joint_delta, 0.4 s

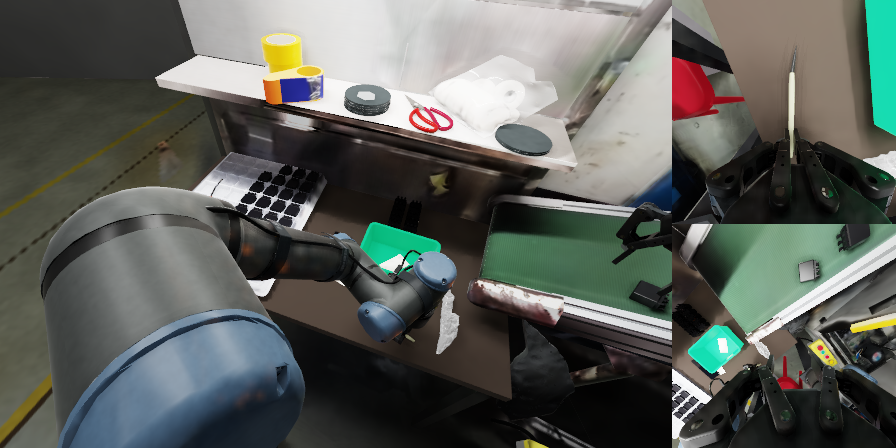R joints -80 -74 -94 -103 90 49, 378 -370 404, 0 0 -100, -65 -76 0, 60. L joints -124 -105 -122 -43 90 -106, 322 -75 30, 0 0 -100, 95 -31 0, 7. Camera -6 20 778, 63 19 -75, 33 -94 3

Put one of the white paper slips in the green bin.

R500500500500500500501 L500484495520499500493
